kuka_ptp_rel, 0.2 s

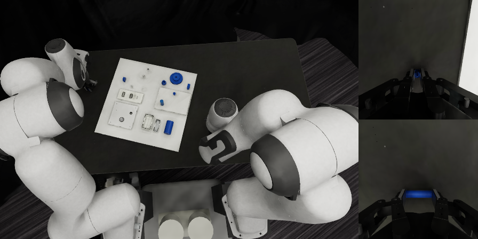R joints -5 1 23 -174 -6 174 87, 277 -152 23, 0 0 -100, -95 31 0, 46. L joints 18 28 -3 -123 4 150 -16, 544 390 25, -2 0 -100, -31 -95 0, 11. Camera 20 7 1091, 30 -2 -95, -9 -100 -1

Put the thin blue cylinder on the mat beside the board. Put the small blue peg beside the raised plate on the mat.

R: PTP_REL {A1 -0.56, A2 -0.02, A3 0.64, A4 -0.02, A5 0.03, A6 -0.01, A7 0.08}
R: GRIP(5.7)
L: PTP_REL {A1 -0.41, A2 -0.01, A3 0.39, A4 0.00, A5 -0.40, A6 0.03, A7 0.30}
L: GRIP(0.1)
